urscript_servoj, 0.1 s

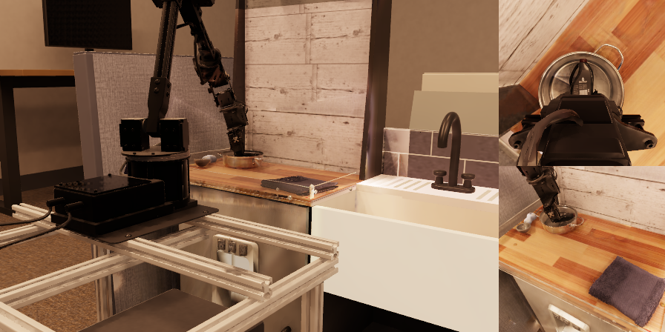R joints 25 25 10 -17 53 86, 355 118 35, 18 -21 -96, -76 -65 0, 24. Camera -516 -560 203, 79 59 -18, 60 -80 0
servoj([0.4347, 0.4282, 0.1763, -0.2985, 0.9195, 1.5021])
rq_move(134)

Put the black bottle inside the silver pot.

servoj([0.4401, 0.4579, 0.1937, -0.3104, 0.8860, 1.5233])
rq_move(66)
